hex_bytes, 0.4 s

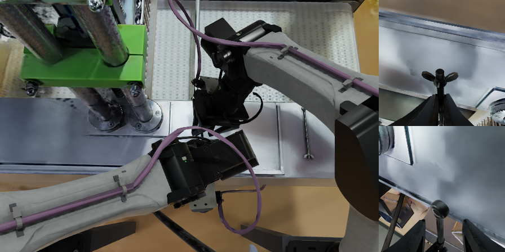R 30 635 160, -39 83 -40, 89 45 7, 34. L 28 625 110, 15 92 35, -98 20 -9, 5. Camera 696, 0 97 26, 100 0 0

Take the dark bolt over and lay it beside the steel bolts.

7F68027F27F67FD81AFFF8058058057F9805804FFF
